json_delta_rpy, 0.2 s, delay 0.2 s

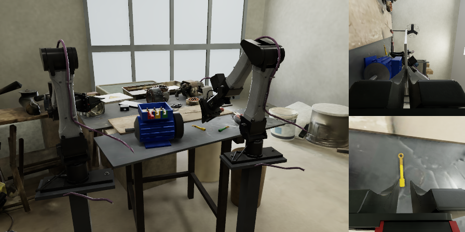R 341 -254 55, 73 24 -64, 33 -94 2, 23. L 352 221 188, 64 -77 -1, 2 1 100, 4. Camera -779 217 484, 91 -26 -32, -27 -96 0

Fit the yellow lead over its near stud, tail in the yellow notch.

{"right": {"position": {"x": 0.0, "y": 0.3, "z": -0.2}, "rotation": {"roll": 0.1, "pitch": 0.1, "yaw": 0.1}}, "left": {"grip": 0.00}}
